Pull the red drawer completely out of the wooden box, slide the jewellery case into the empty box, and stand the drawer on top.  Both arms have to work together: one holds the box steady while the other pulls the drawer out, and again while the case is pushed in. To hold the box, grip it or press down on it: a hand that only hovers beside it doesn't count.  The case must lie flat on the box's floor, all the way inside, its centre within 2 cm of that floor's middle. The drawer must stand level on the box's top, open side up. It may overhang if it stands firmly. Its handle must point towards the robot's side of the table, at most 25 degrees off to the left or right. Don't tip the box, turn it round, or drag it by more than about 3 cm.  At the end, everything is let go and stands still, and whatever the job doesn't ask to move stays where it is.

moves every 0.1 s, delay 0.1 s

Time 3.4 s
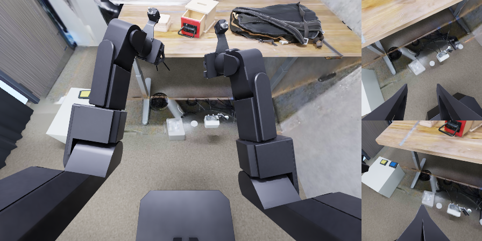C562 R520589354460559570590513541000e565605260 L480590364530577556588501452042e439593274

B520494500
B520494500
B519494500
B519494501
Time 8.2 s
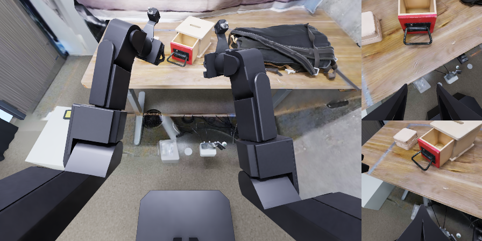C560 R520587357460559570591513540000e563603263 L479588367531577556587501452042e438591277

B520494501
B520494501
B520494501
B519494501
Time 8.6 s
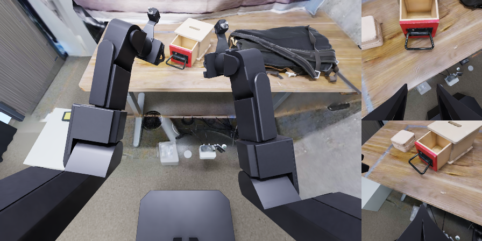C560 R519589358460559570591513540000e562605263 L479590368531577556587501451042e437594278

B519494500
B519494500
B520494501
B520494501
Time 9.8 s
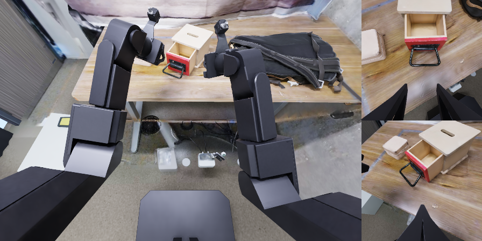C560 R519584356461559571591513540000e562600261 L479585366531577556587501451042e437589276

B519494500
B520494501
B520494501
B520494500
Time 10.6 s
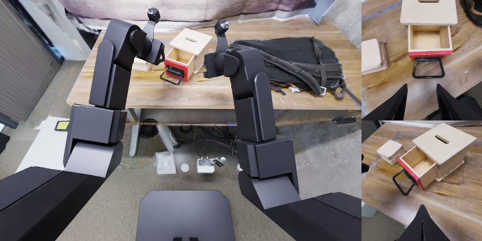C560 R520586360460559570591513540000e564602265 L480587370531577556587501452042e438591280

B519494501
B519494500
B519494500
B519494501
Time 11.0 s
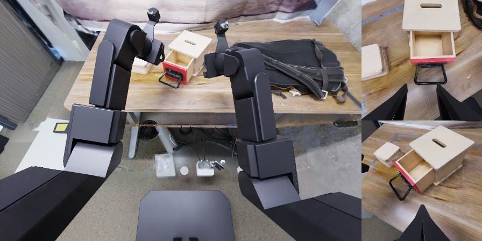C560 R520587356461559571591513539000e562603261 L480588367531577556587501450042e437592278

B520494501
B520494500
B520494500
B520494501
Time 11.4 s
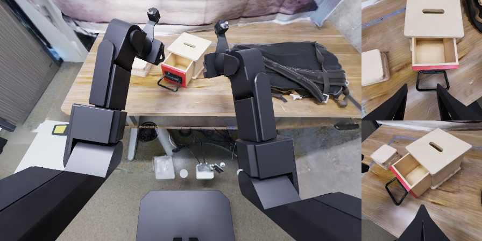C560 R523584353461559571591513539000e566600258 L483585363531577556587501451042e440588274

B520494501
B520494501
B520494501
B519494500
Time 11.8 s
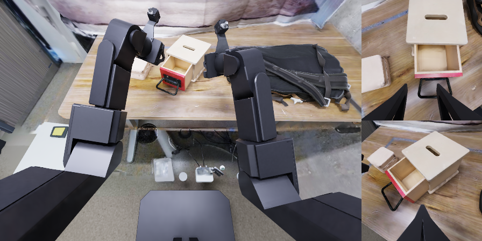C560 R520587357461559571591513539000e563603262 L480588368531577556587501451042e437592278

B519494500
B519494501
B519494501
B520494501
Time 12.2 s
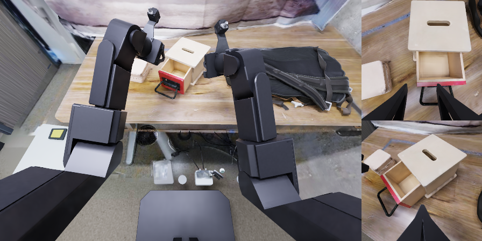C560 R522586355462559571591513538000e564602260 L482587366532577556586501450042e438591277

B520494500
B520494500
B520494501
B520494501
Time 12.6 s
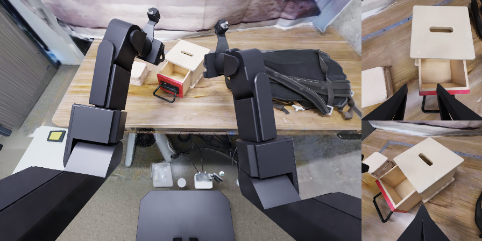C560 R520585357461559571591513540000e564601262 L480586367531577556587501451042e438589278

B515495500
B510496500
B505498501
hold
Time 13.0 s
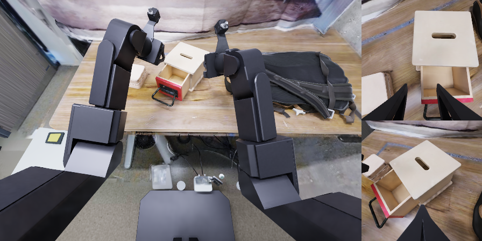C560 R521586357462559571592513538000e562602261 L481587368532577555586501449042e437591279

hold
hold
R495506507500500502500 L502514504497498501500
R489511514499500503500 L504528508495497502500
R490513511497500502500 L507526505495499501500
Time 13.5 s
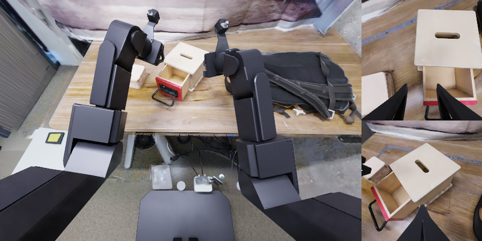C560 R520587358461557572592514538000e562602261 L480590369530578555587501452042e437591279

R487510514499499503500e504494512 L511525505495500501500
R485510518501499504500e506493514 L513527508496500501500e503496506
R485517520499498500500 L514530507496500500500e502496506
R486520520497499502500 L510523508
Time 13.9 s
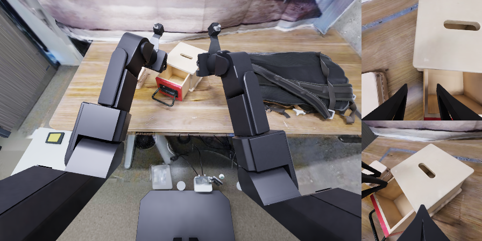C560 R515591364458555572590519538000e562601264 L482602372527581551588500453042e438590280

R490519512 L506519509
R493518504e506498503 L507519509
R496519500e510499500 L506512506
R501523499 L507503502
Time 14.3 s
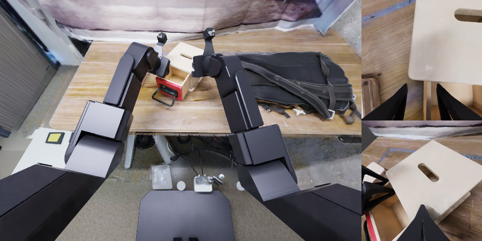C560 R512597368456554571589522539000e562599267 L483610375527582551589500454042e438590281

R504517500 L508496502500501500460
R503514499 L508496501500501500460
R503513498 L508496502501501499474
R504513498497500498500 L504496503501500499495
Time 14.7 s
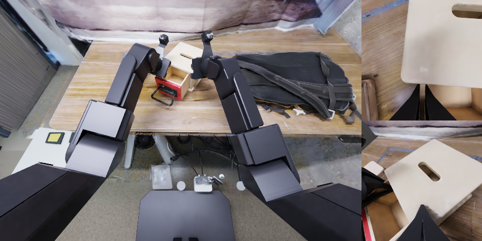C560 R511598369455553572589521539000e563599267 L484611375527582550588500453006e439590281

R504513498497500498500 L503497502
R504513498 L503497502
R504513498 L503497501
R503513498 L499498495499502501496
R504513498 L494499489497504502496
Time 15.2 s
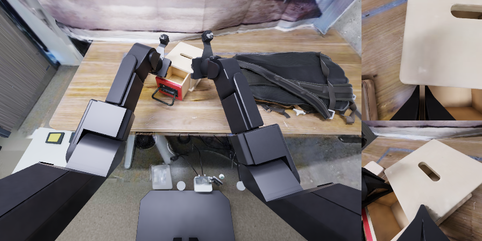C560 R512598369455553572589521539000e563599267 L485611375527583549588500453005e438590281

R503512498 L486500480498504501496
R503513498 L481500472500503500496
R503513498e510499501 L479499468501502500496
R503513498e511498501 L479497469
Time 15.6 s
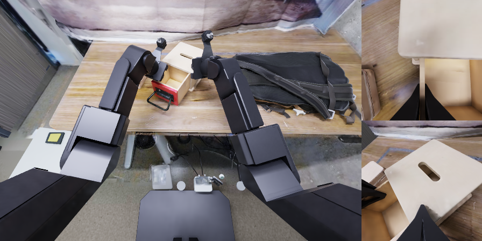C560 R512598369455553572589522539000e564599267 L481611367528585545586499449005e435591277

R503513498498500497500 L487496482e480504484
R503512498 L493495493e486499494
R503512498 L490486499503502501496
R503513498 L487478499504501499496
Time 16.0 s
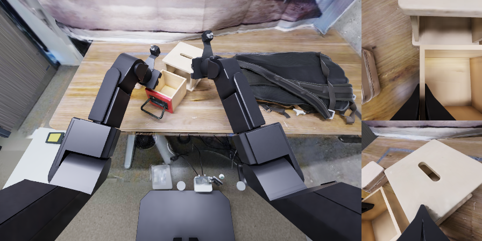C560 R512598369455553572589521540000e566598268 L476613360528586543585498448005e429594271

R503512498 L482466504506500499496
R503513498497500499500 L481458509506500498496
R503512498 L481454513507500499496e477482513
R504512498497501498500 L486451510507499499496e477480514
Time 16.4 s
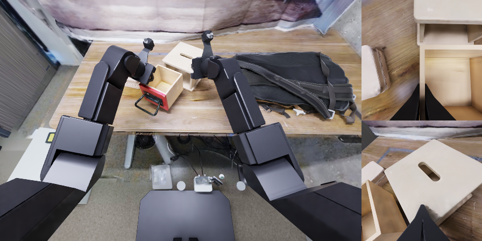C560 R512598369455553572589521540000e566598268 L472604361531584545585497447005e425591272

R503513498497501498500e508499500 L489456505506500501496
R503512498e509499501 L499461502506502499496
R503513497498499498500 L501473501505502499496
R503512498 L500476501504501499496e483486507
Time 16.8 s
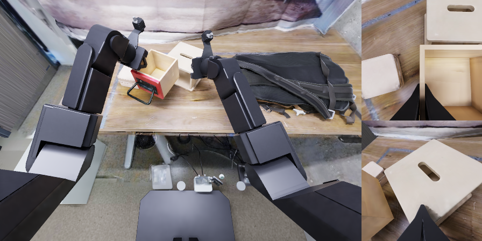C560 R512598369456553572589521539000e567598268 L469591363531582548585499448005e420586277

R504513498497500499500 L499476501504500499496e480483507
R503512498497500499500 L494475502505501502496
R503512498497500499500 L497477501504501500496
R504512498497501499500 L499481500504501500496e485486504
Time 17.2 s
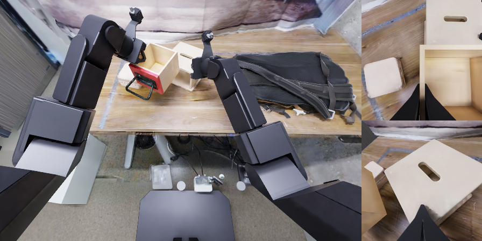C560 R512598369455553572589521540000e567598269 L468586364532581549585499448005e415581279

R503512498497501499500 L499482500504501499496e481483504
R503512498497500499500 L494483499504501502496
R503512497497500499500 L497484500503501500496
R503512498497501499500 L500484499503501500496
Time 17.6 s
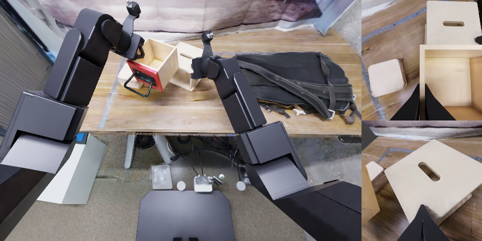C560 R512598369455553572589521540000e567598269 L468582364532580551586499448005e411577281

R503512498497501499500 L499485500503501500496e484483504
R503512497e507499500 L499488500503501500496e484484503
R503512498e507499500 L494491499503501503496
R503512498498499497500 L498493499
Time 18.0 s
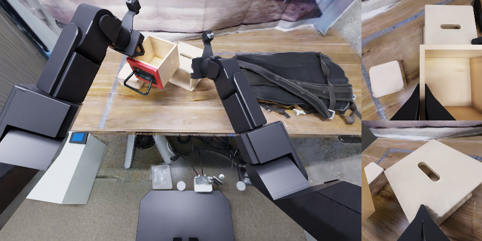C560 R512598369455553572589522539000e568598269 L468580364533580551585498447005e409574282

R503512497498500498500 L499493499
R503512498498500498500 L499493498
R503512498497500498500 L499495499
R503512498497500498500 L498496500
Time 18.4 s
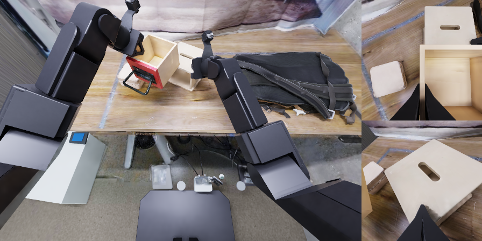C560 R512598369455553572589522539000e569597269 L469579364533579552585499447005e408573282

R503512498 L498498500
R503512498 L498498500
R503512498
R503512498
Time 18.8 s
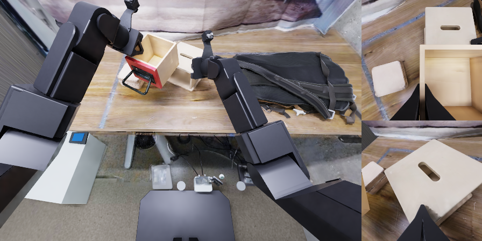C560 R512598369455553572589522539000e569597269 L468578364533579552585500447005e408573282

R503512498
R503512498
R503512498 L506500514499497501496
R503512498 L513500527497495501496
R503512498 L521502534495495500496
R503512497 L525506532495495501496e524479532
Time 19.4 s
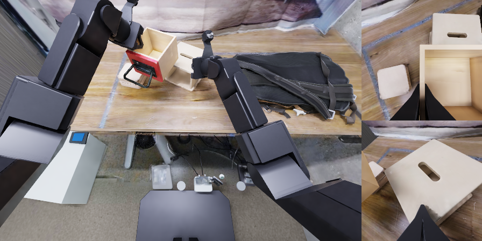C560 R512598369455553572589522539000e569597269 L469576371529579554588500452005e411570287

R502512497 L522509532494494502496e522476531
R502512498 L518508531494495503496
R502512498 L521506532494494501496
R502512497 L523507532494494502496
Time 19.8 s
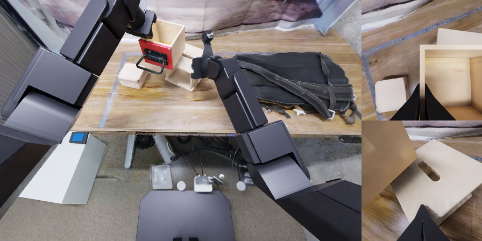C560 R512598369455553572589522539000e569597269 L476577383523582552592500460005e421562298

R502512497 L522507530495494502496
R503512498 L522508528495492501496
R502512497 L521510524495491501496e534475521
R502512497 L522509520495493502496e533475518
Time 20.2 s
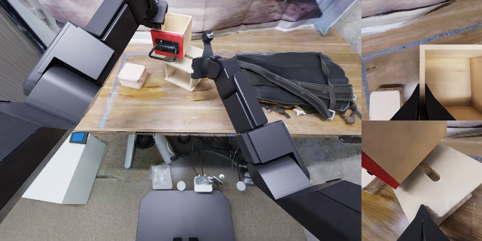C560 R512598369455553572589522539000e569597269 L483577396517585551596498471005e433555306

R502512497 L513507510496497503496
R502512497 L512509508497498501496
R503512498 L510512508
R503512498 L512511507
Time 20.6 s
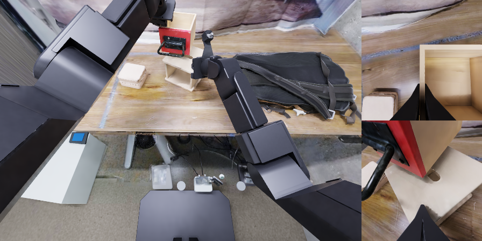C560 R512598369455553572589522539000e569597269 L487579401513586549597499477005e441549311

R503512498 L513508505
R503512497 L511505504
R503512498 L508506501
R502512498 L507508500
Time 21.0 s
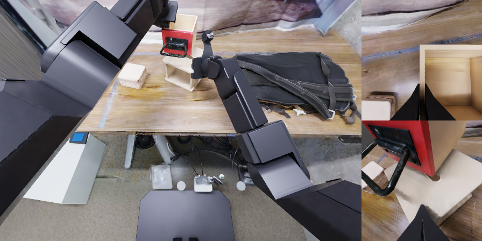C560 R512598369455553572589522539000e569597269 L489581403512587549597499477005e445547312

R502512497 L507510499
R503512497 L507512498
R502512498 L508511497
R502512498 L508510496
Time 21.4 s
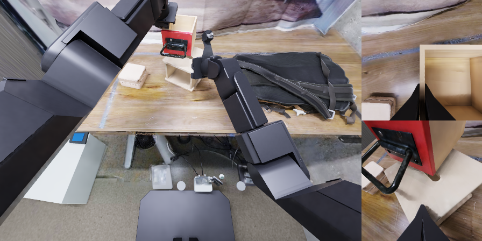C560 R512598369455553572589522539000e569597269 L488583404512586549597499478005e445547312

R503512497 L509509496
R502512497 L508509496
R503512498 L508509496
R503512498 L508509496
R503512498 L507508496
R503512498 L503506497
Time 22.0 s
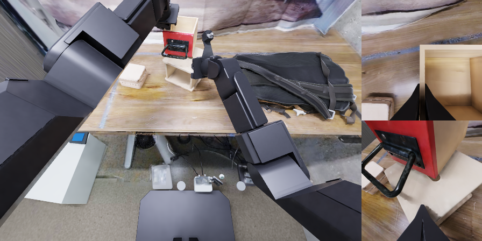C560 R512598369455553572589522539000e569597269 L490584404512587549597499477005e446547312

R502512498 L500503499
R502512497
R502512497
R502512498
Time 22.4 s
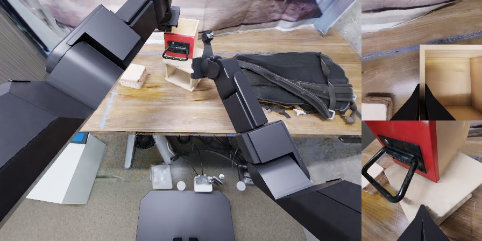C560 R512598369455553572589522539000e569597269 L490585403512587548597499477005e446548312

R502512497
R503512497
R502512497 L500499500500499500526
R502512497 L500499500500499500526
R502512497 L501500500500500500519
R503512498
R503512498
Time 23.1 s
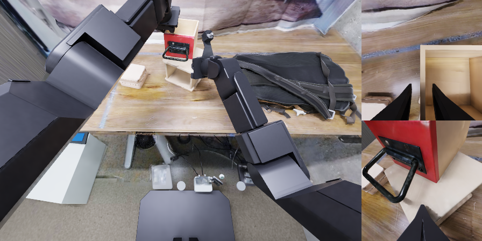C560 R512598369455553572589522539000e569597269 L490585403512587548597499477029e447548312

R502512497
R503512497
R502512498 L499486495500500500511
R502512498 L497472489500500500511
R503512498 L496462489503501500506
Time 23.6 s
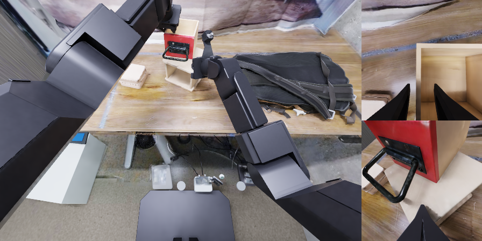C560 R512598369455553572589522539000e569597269 L492582401513588547597498477037e446548312

R503512498 L489474495
R503512498 L475488497506499499514
R502512497 L463498495509499498514
R503512497 L451506492510499498508
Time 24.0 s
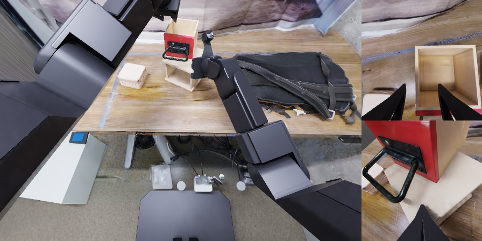C560 R512598369455553572589522539000e569597269 L490570399515584553597499475049e440548310

R503512498 L464513492505499499500
R503512498 L470509490506499499515
R502512497 L471505489510500497515
R502512498 L459509486511500497508
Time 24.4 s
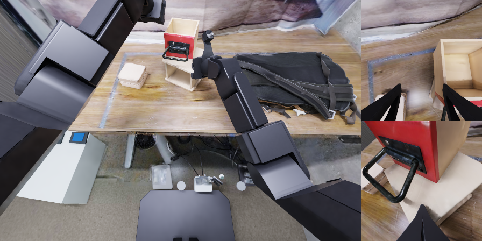C560 R512598369455553572589521539000e569597269 L478571397517576563597499475063e427556304

R502512498 L455520481509498498509
R502512497 L463521477509499498508
R502512497 L474519476508501498500
R502512498 L475522474507500498507
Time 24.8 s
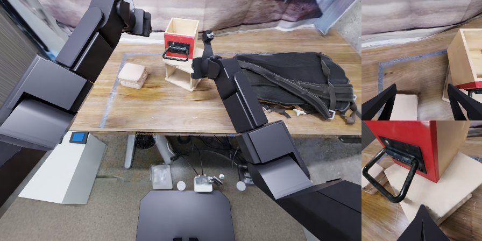C560 R512598369455553572589521539000e569597269 L464576391520565574597499475074e415566292

R502512498 L475524473508499498507
R502512498 L477528471507499499500
R502512498 L483521479504499500500
R502512497 L483518480504500500507
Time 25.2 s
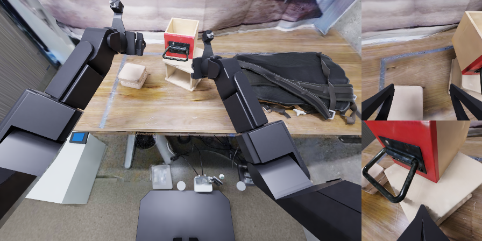C560 R512598369455553572589521539000e569597269 L458584382522555580597498475080e407575279

R502512497 L480519477508500499507
R502512498 L472529470507499499500
R502512498 L479528477
R502512497 L482520480503499500507
